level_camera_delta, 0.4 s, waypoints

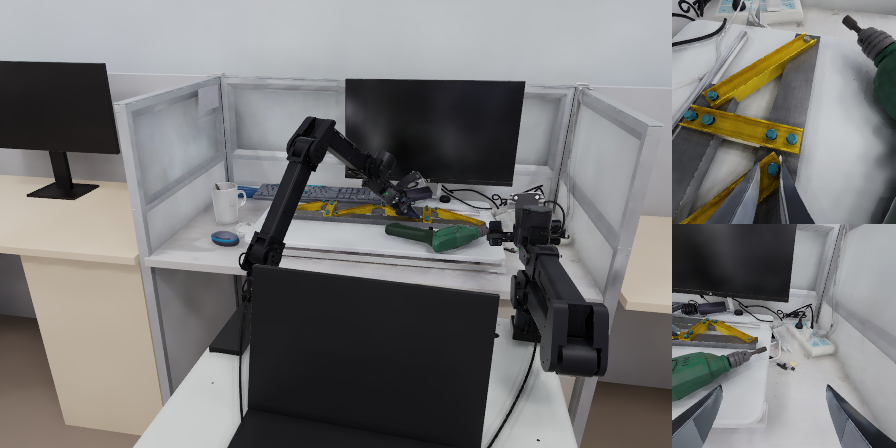R 459 482 1133, 21 11 97, 98 -11 -19, 88. L 242 559 1399, 76 64 9, 11 0 -99, 17. Camera 593, 0 39 92, 100 -1 0

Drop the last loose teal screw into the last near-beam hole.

R500500500 L497489498492495495499
